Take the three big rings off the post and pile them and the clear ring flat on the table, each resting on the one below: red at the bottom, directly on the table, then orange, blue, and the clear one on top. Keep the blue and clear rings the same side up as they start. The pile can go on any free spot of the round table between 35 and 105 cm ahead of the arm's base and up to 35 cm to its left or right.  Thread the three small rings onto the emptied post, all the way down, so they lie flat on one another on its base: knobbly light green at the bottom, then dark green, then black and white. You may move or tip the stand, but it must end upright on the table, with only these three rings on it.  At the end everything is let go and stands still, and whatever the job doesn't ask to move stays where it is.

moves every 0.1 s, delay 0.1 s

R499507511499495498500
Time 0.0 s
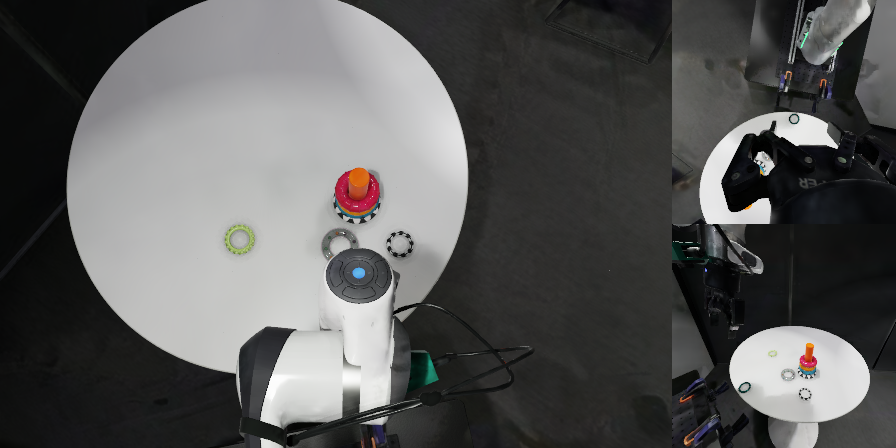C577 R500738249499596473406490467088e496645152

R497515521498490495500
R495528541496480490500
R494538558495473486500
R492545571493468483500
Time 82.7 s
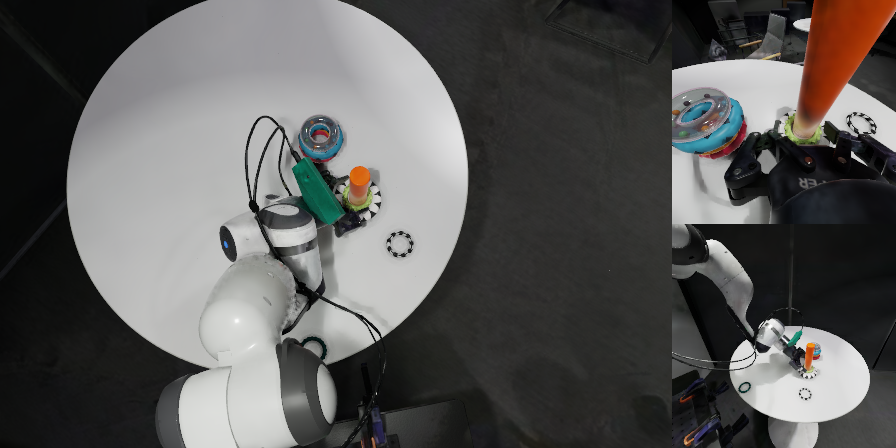C577 R506813339570558543552501414079e466684235

R455476421
R464481402
R475487391498502499500
R482489388498502498500
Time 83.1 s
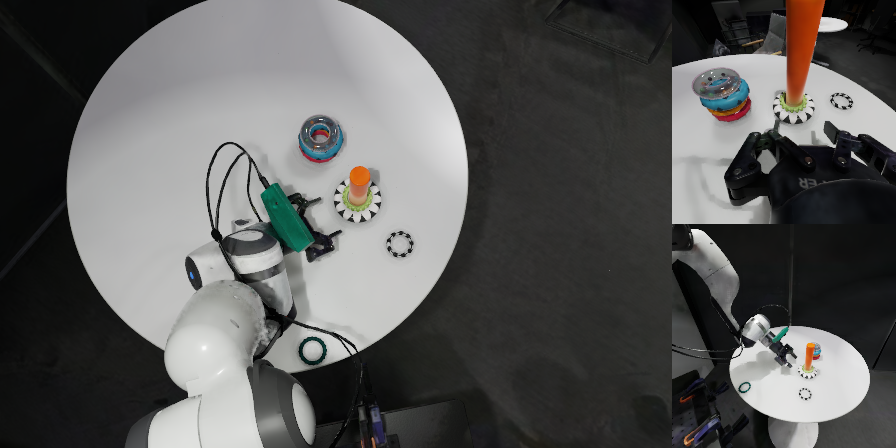C577 R492811322569558543552502415079e462677229

R485489389
R485488392
R484487394
R484486395
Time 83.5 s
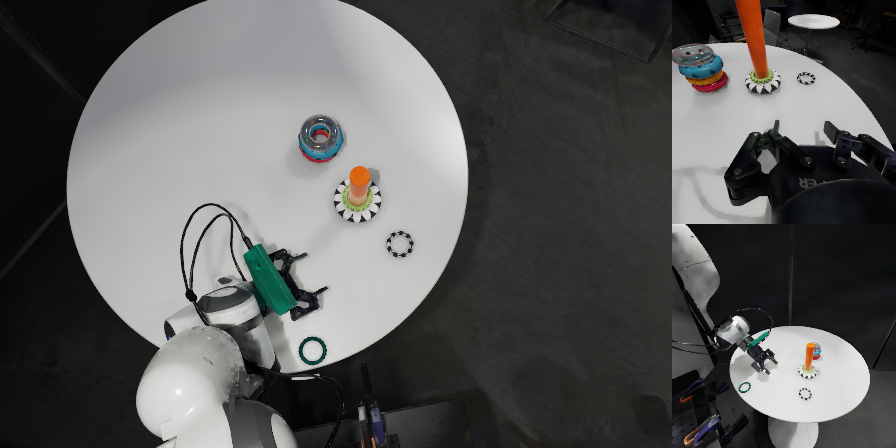C577 R484813289570559541551500414079e458668217

R486486401
R488486405
R493485422
R497485438501502498500
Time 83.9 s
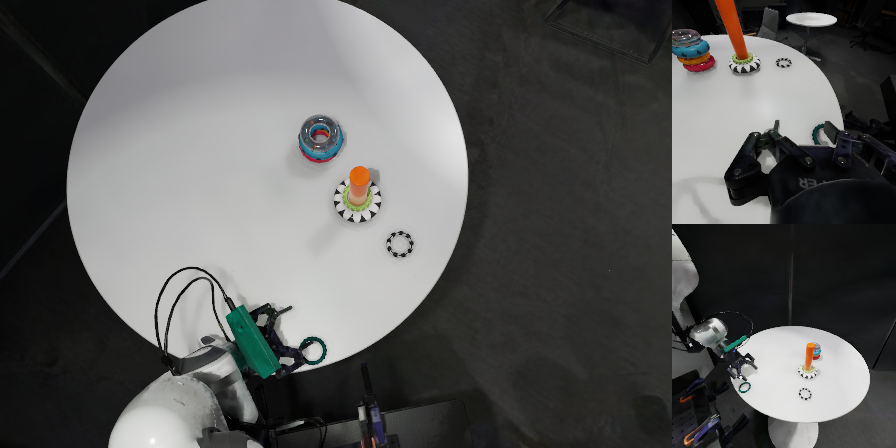C577 R477814266569559542552500415079e456663210

R503484461501502498500
R507484477501503498500
R509485487500503498500
R509486491500503498500
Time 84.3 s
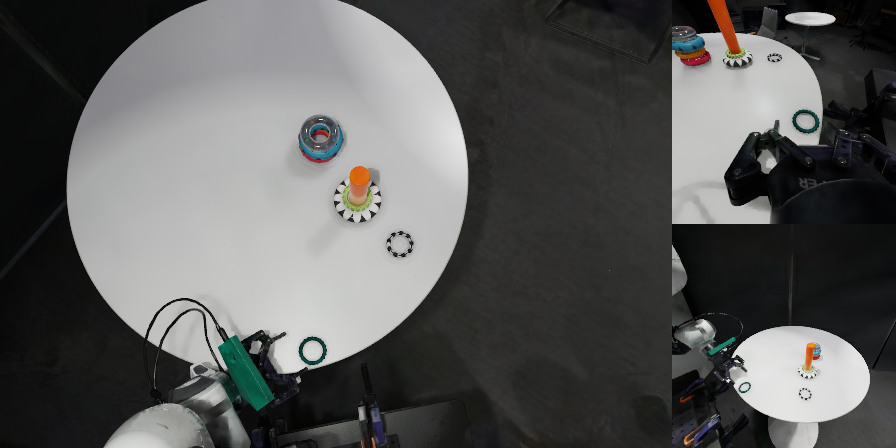C577 R475813256569559543553501415079e455661205

R508487492500503498500
R509487491500503497500
R507488492
R504491494
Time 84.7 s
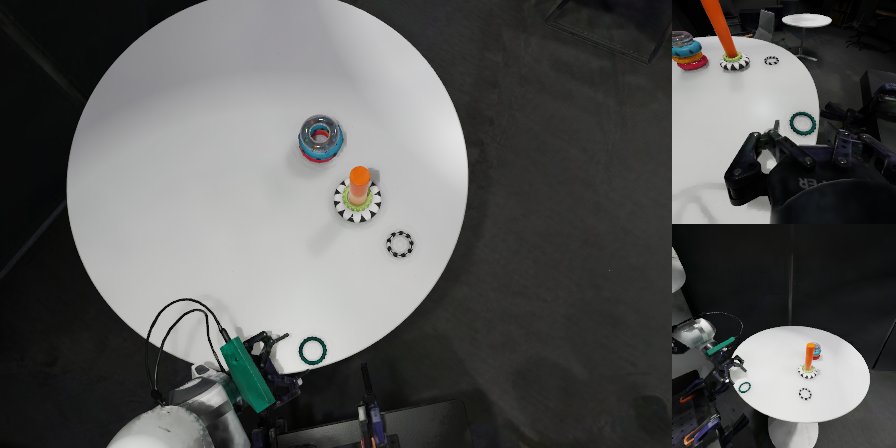C577 R477811254571558541550501413079e456659204

R501495497
R499498499
hold
R499501501
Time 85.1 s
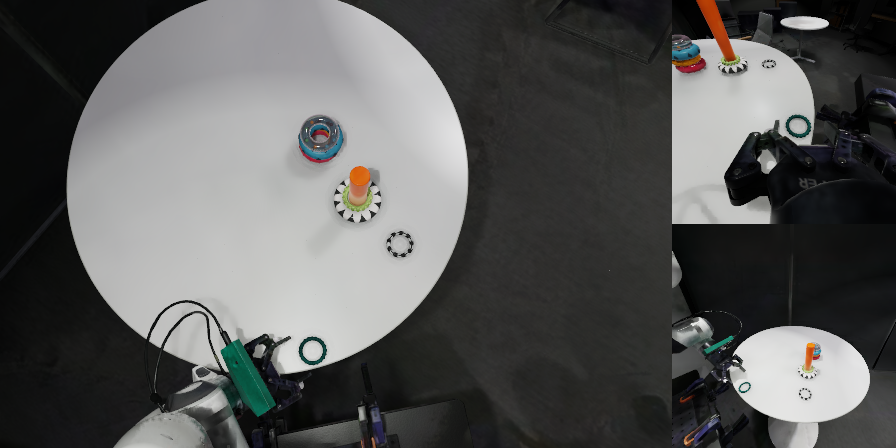C577 R477809253571557541550500413079e457658203

R499502501
R499502501
R499502501
R499502501
R500502501
R500502501
R500502501
R507510504
R513516506
R514518507
R514522509
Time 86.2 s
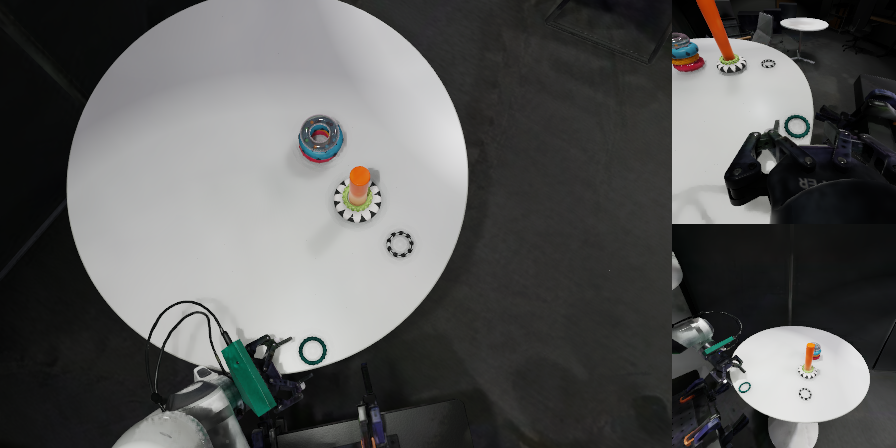C577 R479810253572557541550498413079e456659204

R512523510
R510522509501499503500
R508521508501499504500
R506519507500499504500
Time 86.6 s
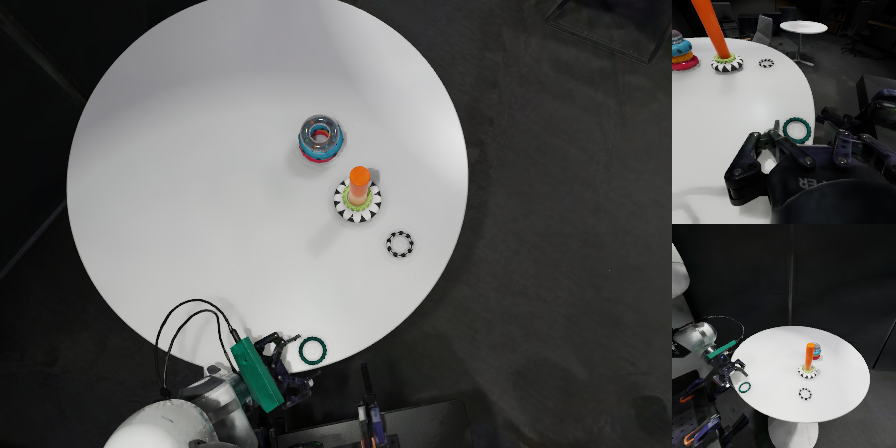C577 R482814254573555541550498413079e454662207

R504515506500499504500
R503515506500500504500
R502515505500500504500
R502517505500500503500
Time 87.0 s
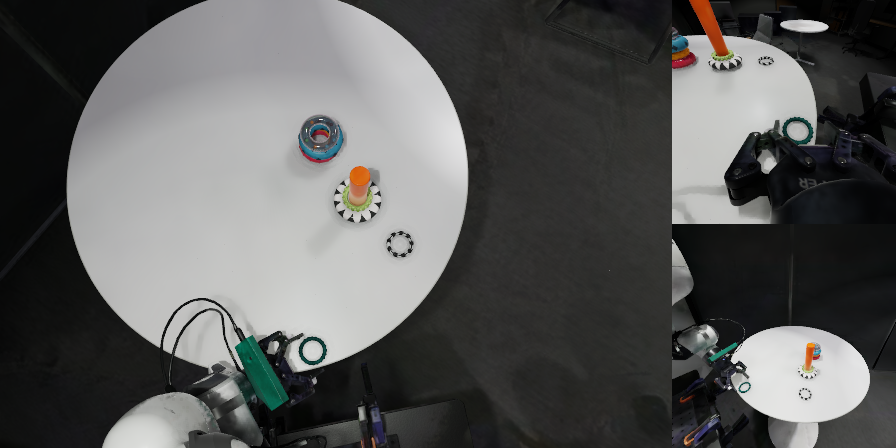C577 R483817255573555541550498414079e453664210

R502516505500499503500
R502514504500499503500
R502511504500499504500
R501509504500500504500
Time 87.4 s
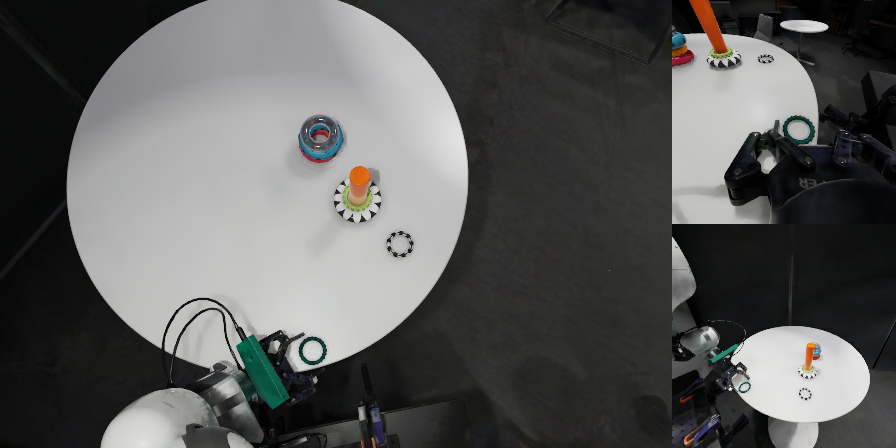C577 R484819255573555541550498414079e452666211

R501508504500500504500
R501507504500500504500
R502506503500500503500
R501504501
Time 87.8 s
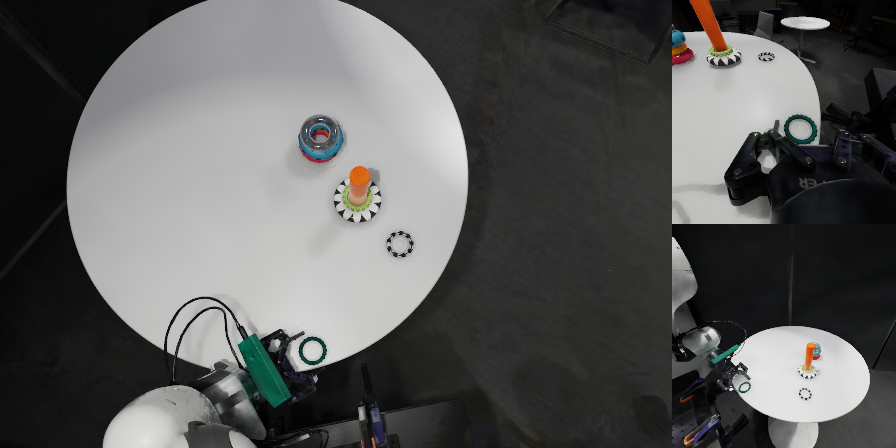C577 R484820256571557541550499414079e452667212

R500503500
hold
hold
hold
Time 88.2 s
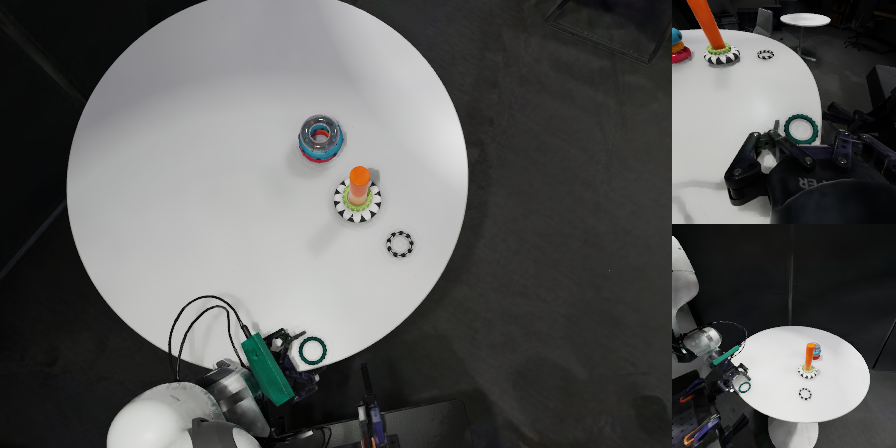C577 R484821256571558541550500413079e452667213

hold
hold
R499499500500499500460
R499499500500499500460
R499499499500500500460
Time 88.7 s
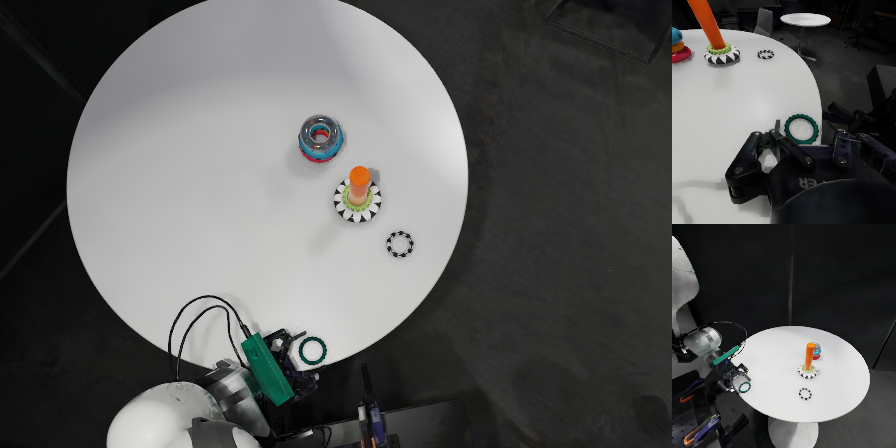C577 R484821257571558541551500414067e452667213

R500499499501500500460
R500499499500500500460
R500499499500500500460
R500499499500500500460
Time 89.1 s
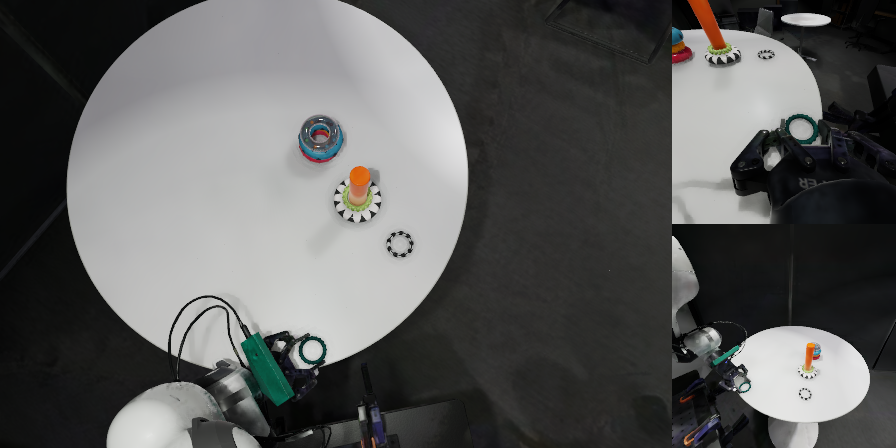C577 R484821257571558541550500414061e453666212

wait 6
R501486501
R501472503
R507453519
R513436535499500501490
R520426549497501503490
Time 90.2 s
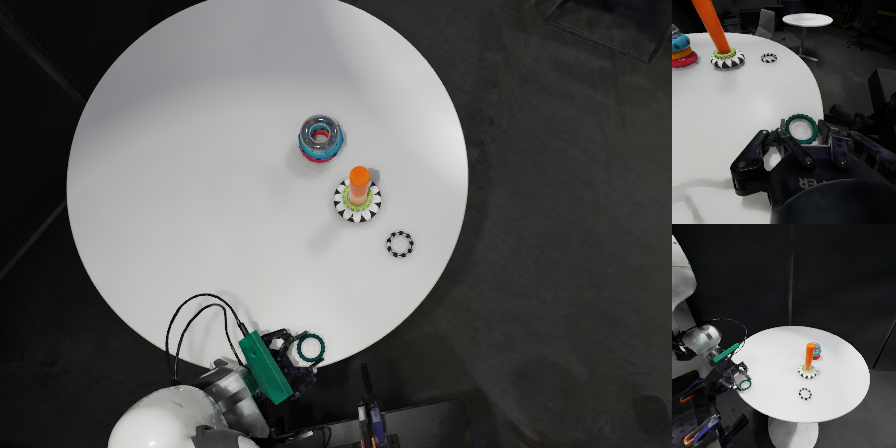C577 R484814261570558543552501414061e458662209

R526422555496502504490
R528423557495502505490
R527428557495501506490
R524432559495501506490
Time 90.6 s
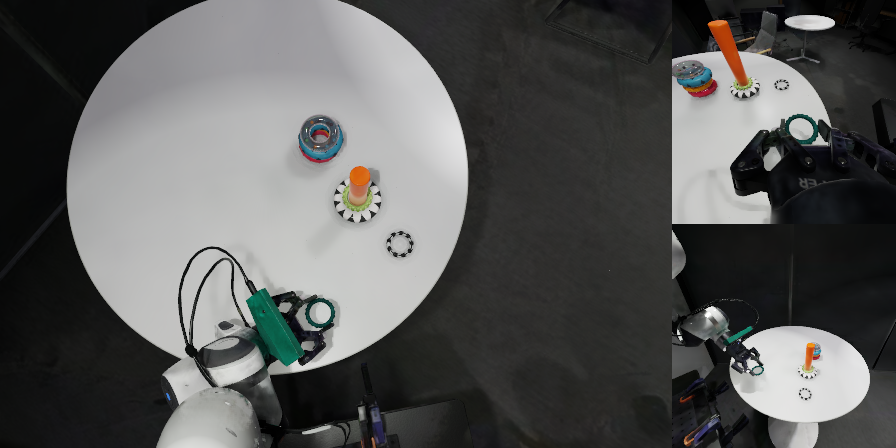C577 R490796277568560541551501414061e471652201

R523436561494501506490
R522441565494500507490
R523444568494500507490
R525449572494500507490
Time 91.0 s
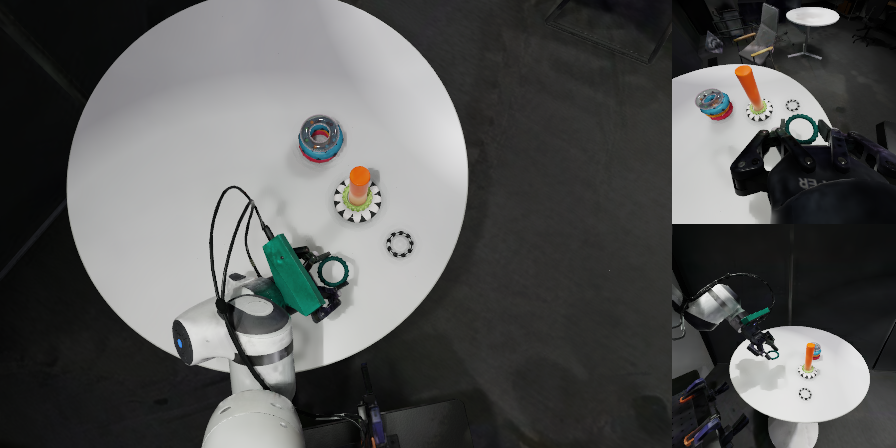C577 R497776295565566539551501414061e481647194

R526453575494500507490
R527463581495500505490
R527474586495499504490
R526500584495499503490
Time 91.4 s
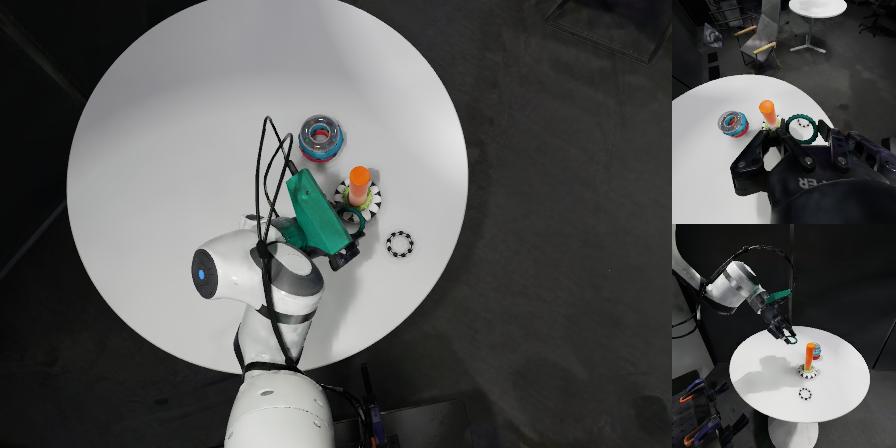C577 R504760315560571536550502413061e484648196

R524522581495499503490
R518537565496500502490
R513542550496500501490
R507532533497499500490
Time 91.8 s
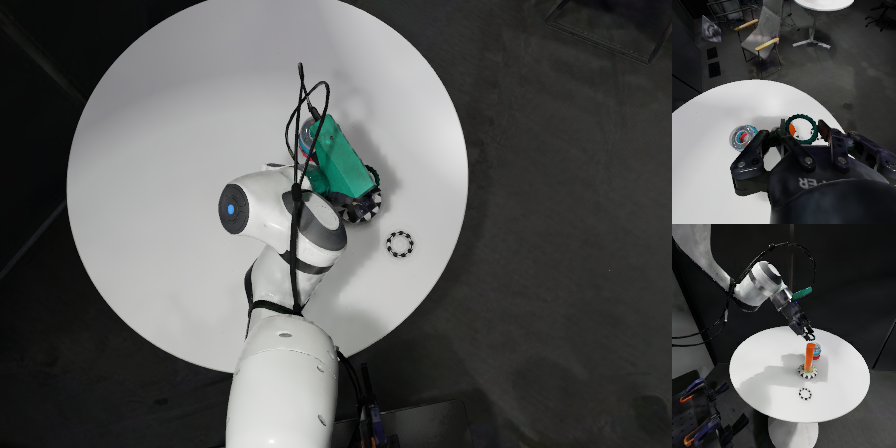C577 R511762333557575534550502413061e481654209

R503519522
R502508514
R502502510
R502500508
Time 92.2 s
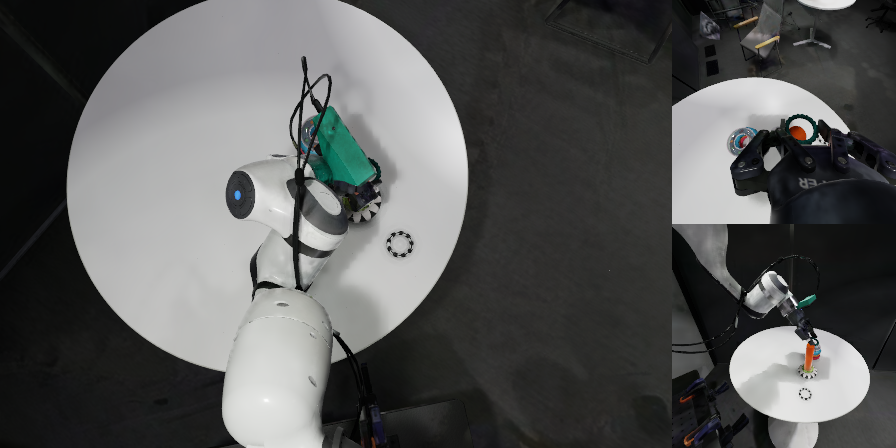C577 R512768338558574534551500414061e480659217

R502502507
R502503506
R502504504
R500504502
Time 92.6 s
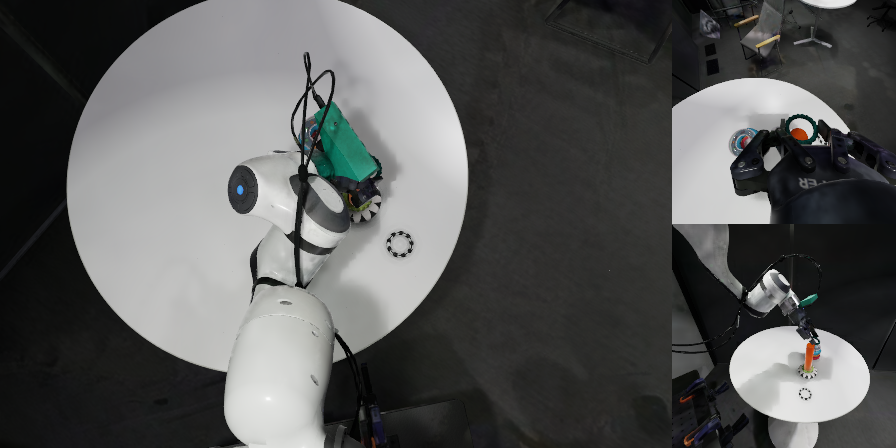C577 R512768340557575534551500414061e480660217

R499502501
hold
hold
hold
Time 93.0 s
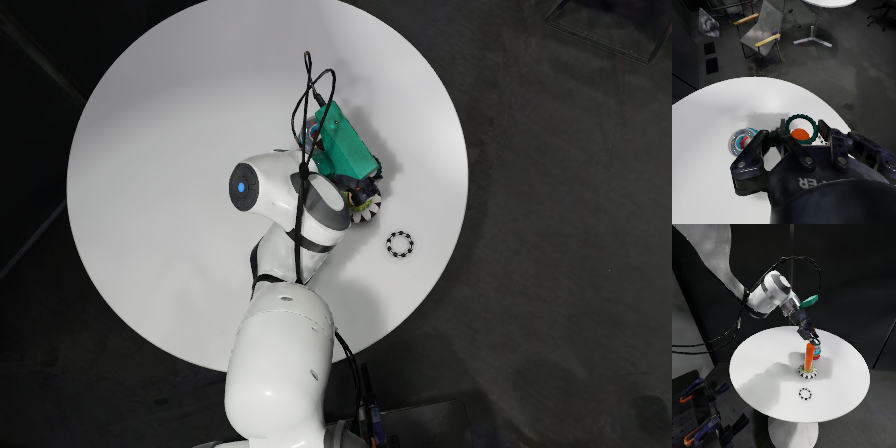C577 R512769340557575533551500414061e480660218

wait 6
R499503498
R497508497
R495511496
R493514495
R492515494
R491514494
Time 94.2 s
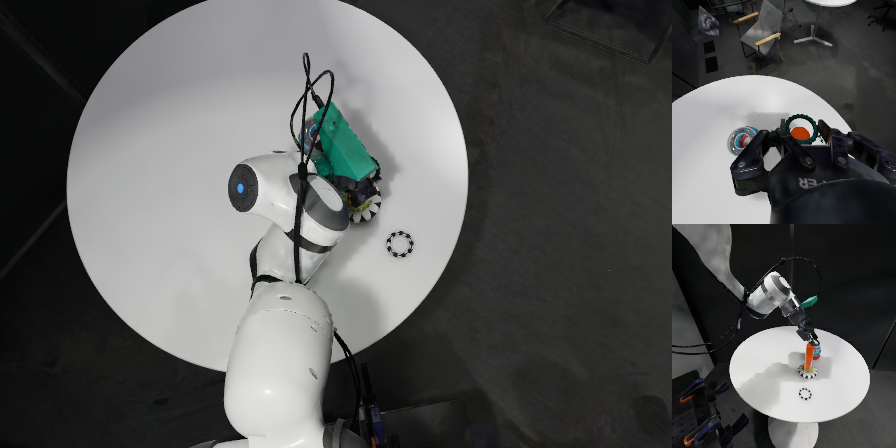C577 R511771340556576533551499414061e479661218

R491513494
R491512494
R493513496
R496514497
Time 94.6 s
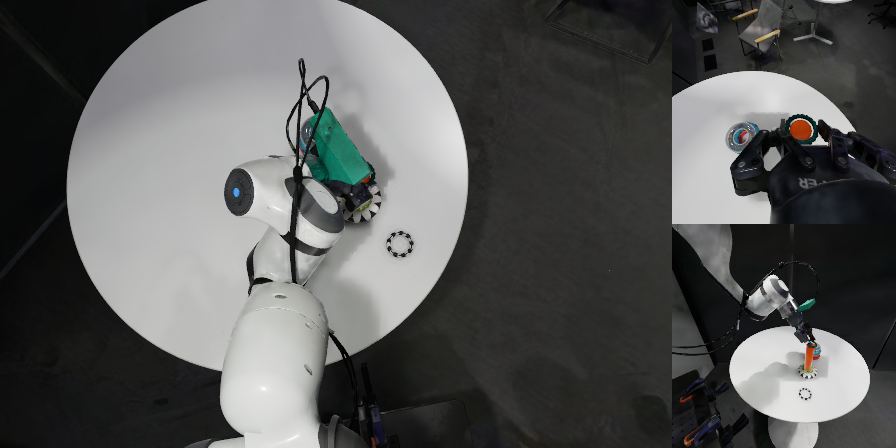C577 R509774338556576532551499414061e478661219

R498516498503501497490
R500517499505501494490
R500518500507500490490
R501519501509500487490
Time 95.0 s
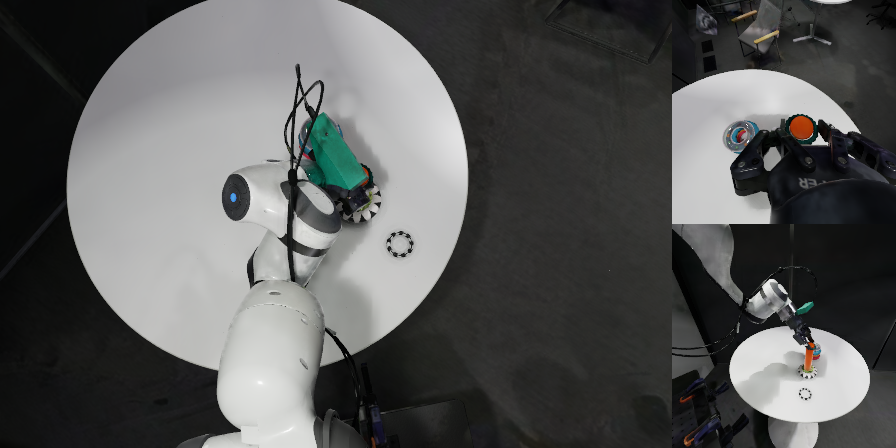C577 R509777338558575533550499414061e477663220

R501521501509500486490
R502522501509500486490
R503524501508500487490
R504524502508500489490
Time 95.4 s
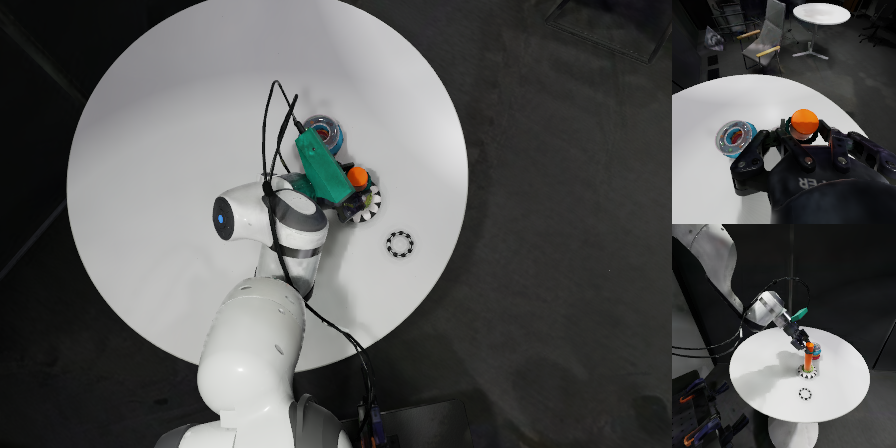C577 R508784338565566538551499414061e472667224

R504531504506500492490
R504536506505500494490
R504529508504500495490
R503529509504500496490
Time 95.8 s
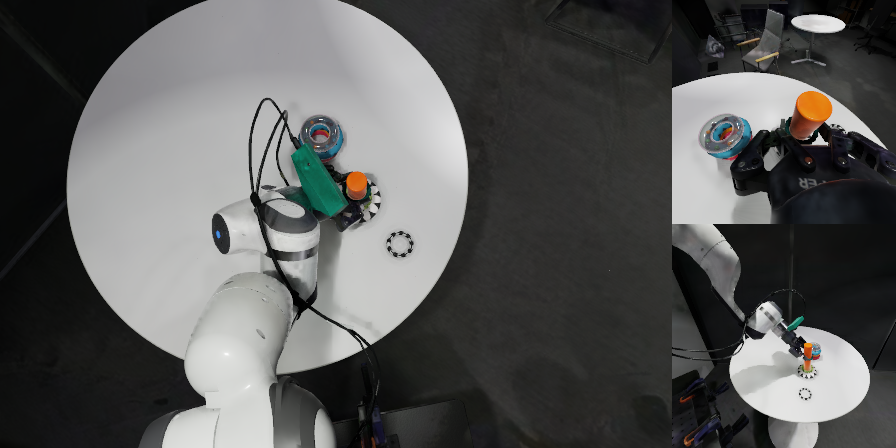C577 R509796336569561539550498413061e467674228

R501526509504499497490
R500524509504498497490
R500520508503498498490
R499517508503498498490
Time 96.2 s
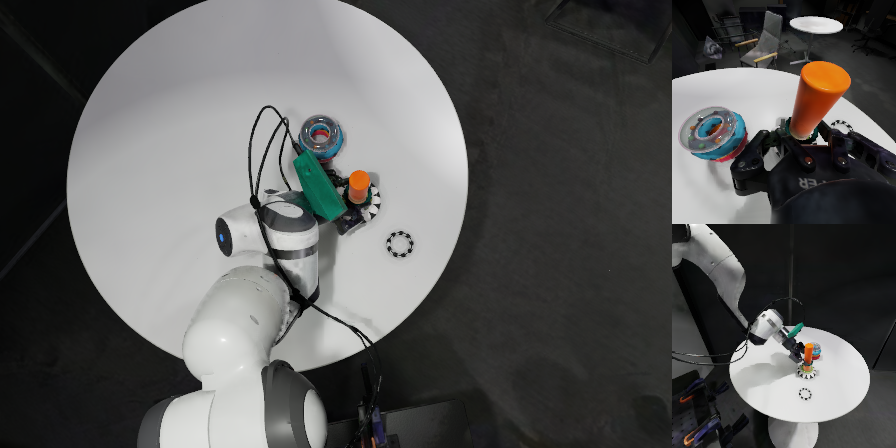C577 R509802336570559539549498413061e465679231

R499514508503498499490
R499512508503498499490
R499511507503498499490
R500510507503498499490
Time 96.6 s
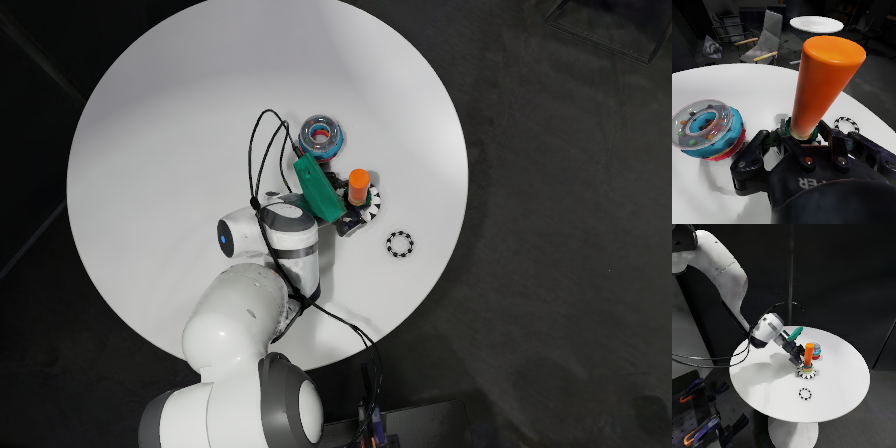C577 R509807337571559539549498413061e464682233

R500510507503498499490
R500511507503498499490
R500509507503498499490
R500506507503498499490
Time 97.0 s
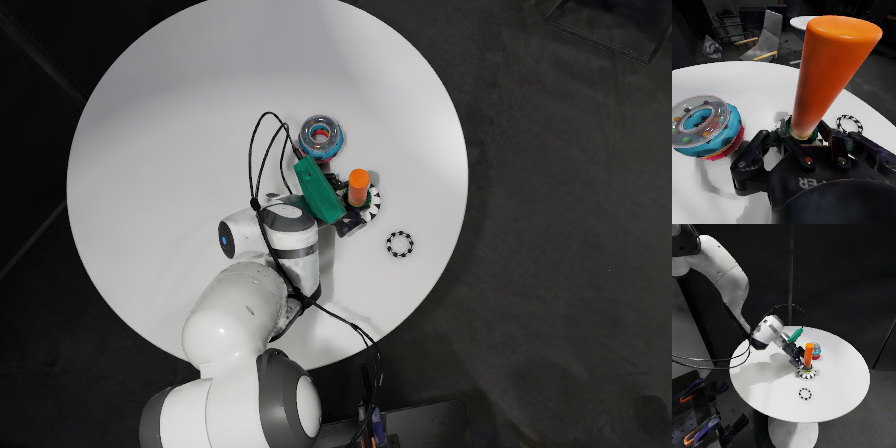C577 R509810337571559539549498413061e463684234

R499503507503498499490
R499501506503498499490
R499501506503498499490
R500501504
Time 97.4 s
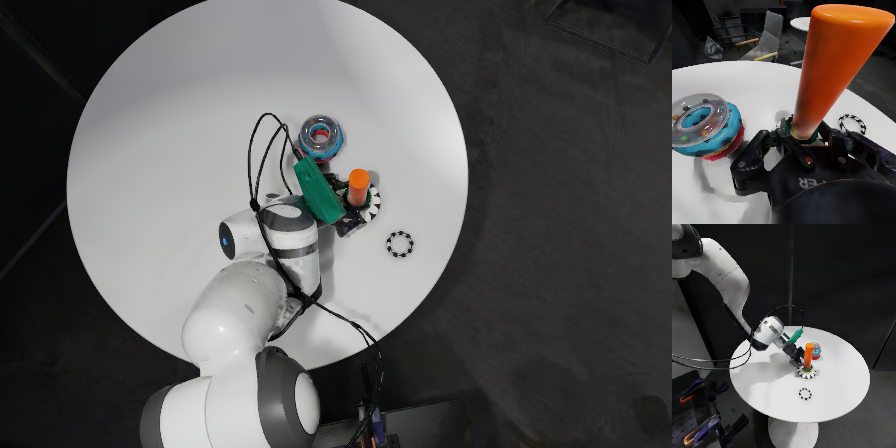C577 R509810338571558540550499413061e463685235

R500501503
R500501502
hold
hold
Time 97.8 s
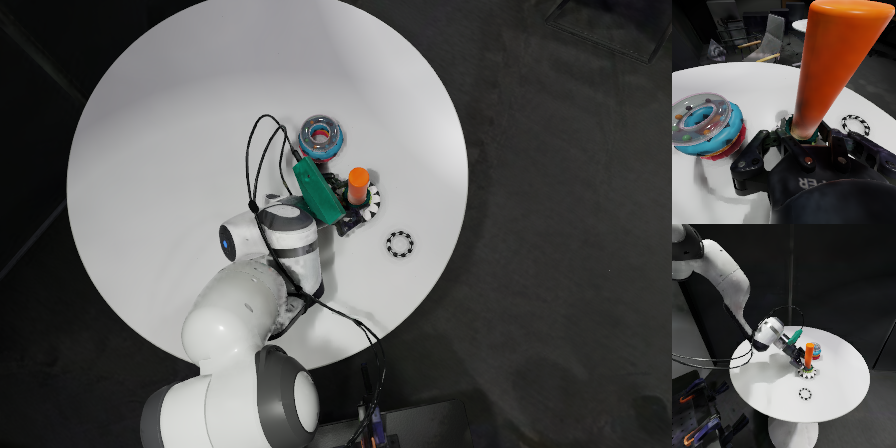C577 R509811338571557541551500414061e463686235

hold
hold
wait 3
R500499499500500500519
R500500499500500500519
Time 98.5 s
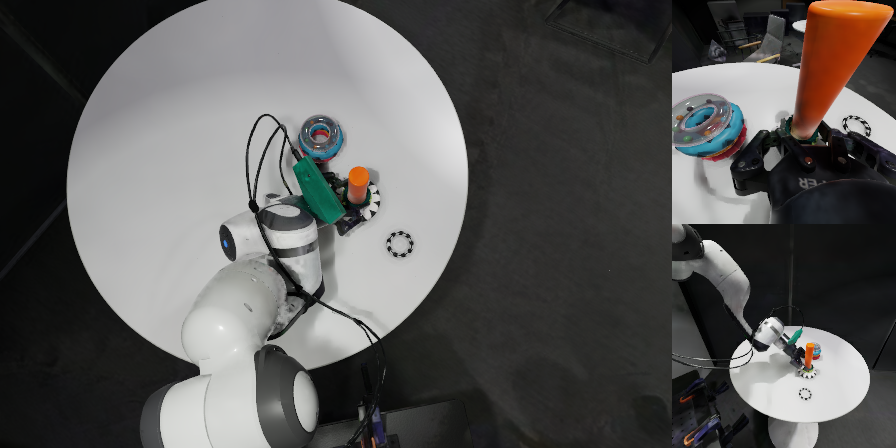C577 R509811338571557542551500414061e463686235

R500500499500500500519
R500500499499500500512
hold
hold
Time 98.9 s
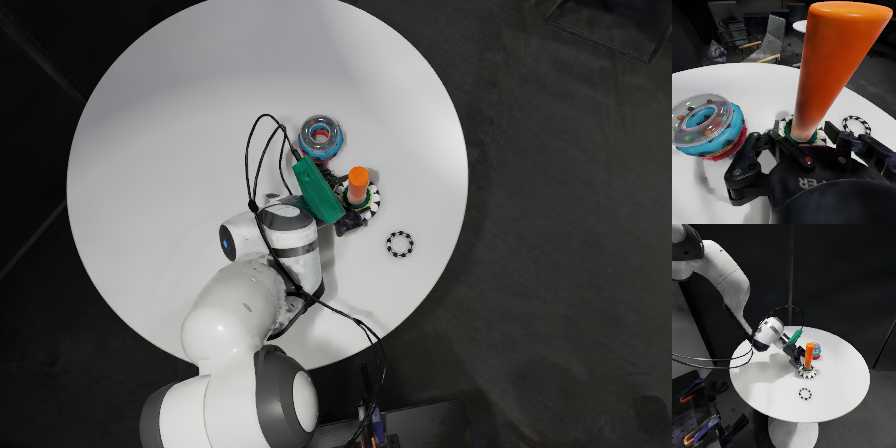C577 R509810339571557542551500414079e463686235

hold
hold
hold
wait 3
R492494494
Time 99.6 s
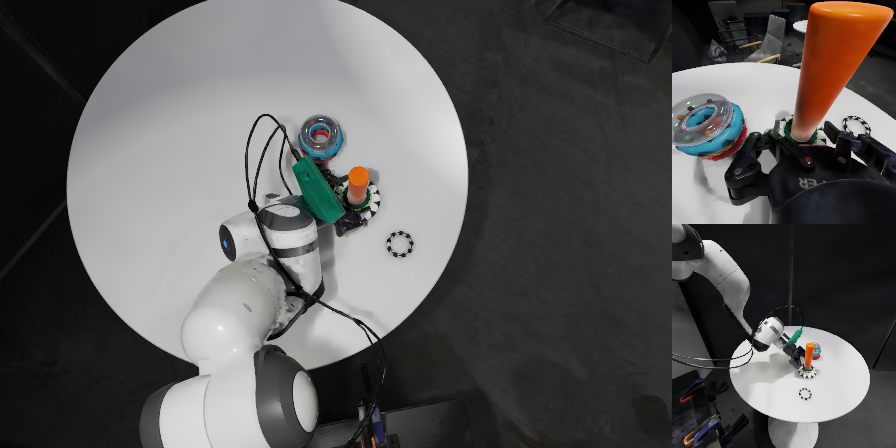C577 R509810339571557542551500414079e463686235

R484487489
R472480474
R463474459
R483480440500499500500
